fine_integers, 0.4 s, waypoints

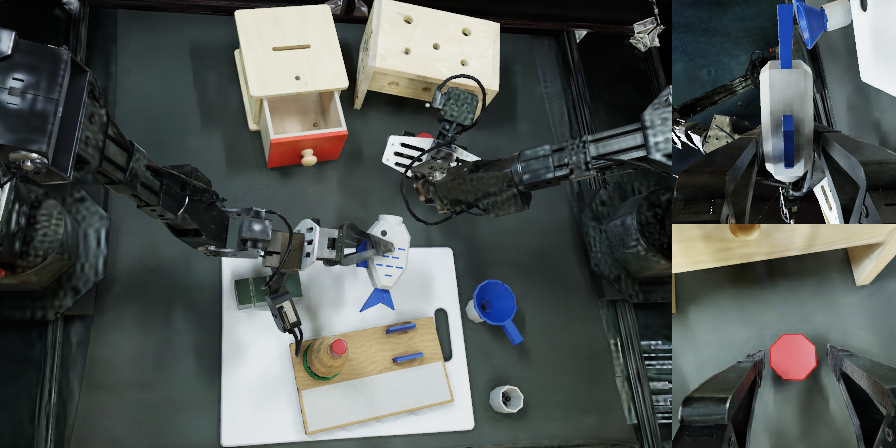R 165 -115 30, 67 -19 -71, -28 -96 -1, 48. L -38 2 138, -11 -98 -13, 27 10 -96, 33. Camera -252 200 863, 32 -18 -93, -6 -98 17
16511,-11480,3041,27922,-4037,11435,4823,-3836,223,13768,4254,22545,-20018,3280

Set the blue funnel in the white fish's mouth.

13837,-10945,6335,27924,-4036,11497,4836,-3833,245,13771,4252,22531,-20031,2136
